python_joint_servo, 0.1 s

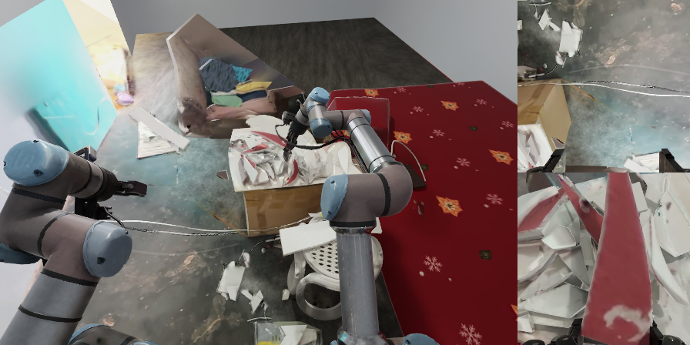R joints 91 -37 45 -106 -69 103, 855 -92 128, 12 36 -93, 98 -17 6, 61. L joints 73 -126 112 -102 -81 -14, 372 407 409, 47 1 -88, 0 100 2, 88. Camera -69 41 974, 66 0 -75, -2 -100 -2
right.servo_j([1.592, -0.647, 0.782, -1.847, -1.197, 1.792])
right.gripper.move(0.061)
left.servo_j([1.268, -2.202, 1.948, -1.772, -1.413, -0.248])
left.gripper.move(0.088)

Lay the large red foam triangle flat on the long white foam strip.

right.servo_j([1.580, -0.876, 1.073, -1.878, -1.246, 1.711])
right.gripper.move(0.021)
